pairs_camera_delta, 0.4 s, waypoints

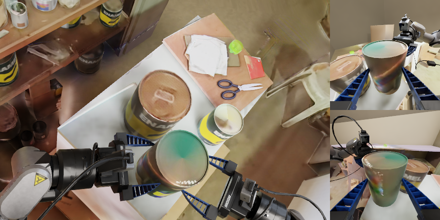R 76 169 781, -88 -48 7, 45 -76 48, 99. L -34 135 754, 87 4 49, 15 93 -33, 94. Camera 938, 31 -36 -88

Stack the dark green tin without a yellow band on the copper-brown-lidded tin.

R: position x=+3 y=-9 z=-40 rotation rx=+1.8 ry=-1.8 rz=-0.7 grip=-6 | L: position x=+19 y=-3 z=-35 rotation rx=+0.2 ry=+2.3 rz=+1.4 grip=-5
